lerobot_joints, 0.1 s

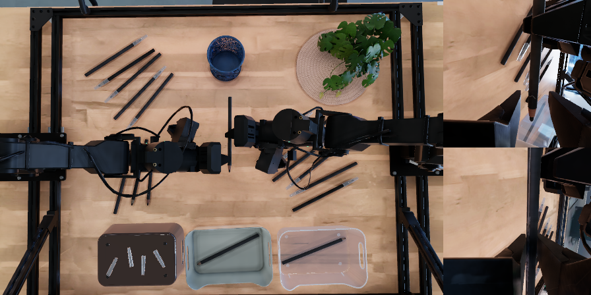R joints -6 99 43 24 -4 -93, 44 -5 99, 2 85 -52, 1 52 85, 8. L joints -1 96 41 24 0 -90, -13 13 107, -2 -85 -52, -1 -52 85, 21. Camera -19 12 859, 4 1 -100, -2 -100 -1
{"right_j1.pos": -6.4, "right_j2.pos": 99.2, "right_j3.pos": 43.3, "right_j4.pos": 24.2, "right_j5.pos": -4.3, "right_j6.pos": -93.2, "right_grip.pos": 10, "left_j1.pos": -0.6, "left_j2.pos": 95.9, "left_j3.pos": 41.4, "left_j4.pos": 23.7, "left_j5.pos": 0.2, "left_j6.pos": -90.2, "left_grip.pos": 27}

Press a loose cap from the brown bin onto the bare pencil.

{"right_j1.pos": -6.4, "right_j2.pos": 99.2, "right_j3.pos": 43.3, "right_j4.pos": 24.2, "right_j5.pos": -4.3, "right_j6.pos": -93.2, "right_grip.pos": 0, "left_j1.pos": -6.3, "left_j2.pos": 87.4, "left_j3.pos": 41.4, "left_j4.pos": 9.7, "left_j5.pos": -5.2, "left_j6.pos": -96.6, "left_grip.pos": 28}
